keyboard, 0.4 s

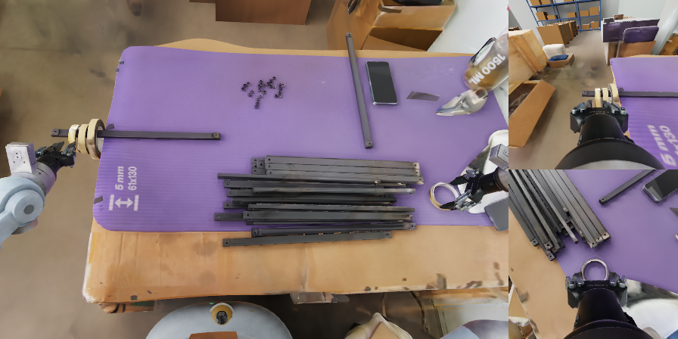R 639 840 301, -18 98 8, 53 3 85, 83. L -436 812 408, -10 64 76, 99 8 7, 27. Camera 863, 8 91 40, 100 -9 0

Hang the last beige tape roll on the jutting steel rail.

R> a7 r37 w5 x4 L> d4 r24 s27 x1
